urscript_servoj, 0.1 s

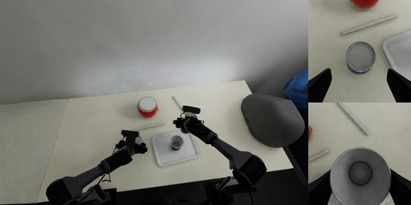R joints 28 87 -67 -24 55 62, 324 -163 210, 48 -10 -87, -27 -96 -3, 76. L joints -52 72 -42 36 41 -61, 245 138 160, 56 -11 -82, -19 -98 0, 87. Camera -104 32 1067, 56 -2 -83, -5 -100 -2
servoj([0.4861, 1.5112, -1.1614, -0.4200, 0.9634, 1.0905]) # right
rq_move(60) # right
servoj([-0.9147, 1.2624, -0.7286, 0.6198, 0.7131, -1.0701]) # left
rq_move(33) # left

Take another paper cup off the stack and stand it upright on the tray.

servoj([0.4941, 1.5242, -1.1535, -0.4419, 0.9618, 1.0971]) # right
rq_move(71) # right
servoj([-0.9118, 1.2729, -0.7173, 0.6340, 0.6958, -1.0801]) # left
rq_move(29) # left
